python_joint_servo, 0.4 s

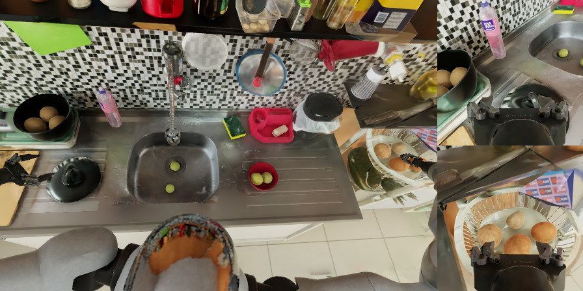R joints 60 29 -128 45 110 -33 -21, 629 -756 299, 67 -16 -72, -23 -97 1, 80. L joints 19 46 62 -99 -72 -19 48, 248 593 242, 70 -28 -65, -49 -86 -15, 88. Camera -2 -3 1113, 50 2 -87, 23 -97 11
right.servo_j([1.055, 0.513, -2.233, 0.792, 1.921, -0.581, -0.374])
right.gripper.move(0.080)
left.servo_j([0.332, 0.804, 1.074, -1.726, -1.258, -0.324, 0.844])
left.gripper.move(0.088)

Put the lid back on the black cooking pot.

right.gripper.move(0.081)
left.servo_j([0.257, 0.936, 1.360, -1.906, -1.383, -0.416, 0.702])
